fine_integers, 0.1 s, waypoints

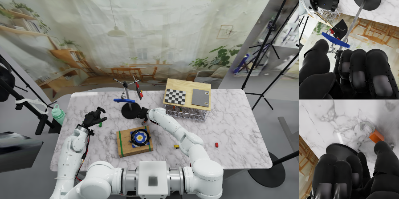R 538 68 43, -12 12 -99, -68 -73 0, 29, tips -1 -124 193, 18 -152 190, 11 -119 114, 15 -111 103, 21 -115 96. L 424 306 309, 30 -86 -42, 95 25 16, 29, tips -31 137 201, -21 164 200, -11 118 119, -7 115 105, 2 117 92. Camera -119 -7 1290, 56 2 -83, -1 -100 -3
53802,6809,4253,-28530,11256,2445,2854,-71,-12433,19341,1751,-15188,18993,1052,-11925,11356,1465,-11113,10285,2078,-11485,9622,42370,30569,30939,13486,15759,-6681,2901,-3063,13709,20078,-2098,16375,20022,-1121,11820,11905,-720,11453,10526,185,11723,9196

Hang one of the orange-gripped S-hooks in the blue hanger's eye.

52727,5989,2359,-28597,11122,2446,2751,-72,-12431,19342,1751,-15188,18993,1052,-11925,11356,1464,-11113,10285,2078,-11485,9622,42354,30566,30920,13477,15751,-6684,2881,-3065,13705,20080,-2098,16375,20022,-1121,11820,11905,-720,11452,10526,185,11723,9196
